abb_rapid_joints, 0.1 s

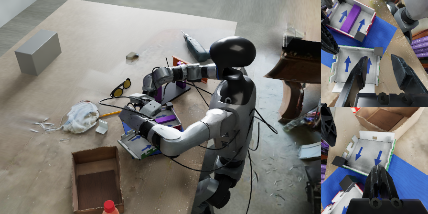R joints -73 -22 48 27 43 43 51, 319 74 108, -5 79 -61, 96 -13 -25, 0. L joints -91 80 -85 2 -46 0 -87, 234 135 153, -30 -52 -80, -91 40 8, 40. Camera -112 938 1047, 28 -70 -66, -93 -38 0
T_ROB_R: MoveAbsJ [-73.5,-22.3,47.6,27.4,42.7,43.4,51.4], vmax, fine, tool0;
T_ROB_R: g_MoveTo 0.0;
T_ROB_L: MoveAbsJ [-91.3,80.4,-85.0,1.8,-45.6,-0.4,-87.4], vmax, fine, tool0;
T_ROB_L: g_MoveTo 40.1;

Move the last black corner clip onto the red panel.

T_ROB_R: MoveAbsJ [-77.6,-14.6,50.8,39.1,39.2,38.0,56.4], vmax, fine, tool0;
T_ROB_L: MoveAbsJ [-90.4,81.4,-86.1,-7.2,-40.2,-0.5,-80.6], vmax, fine, tool0;
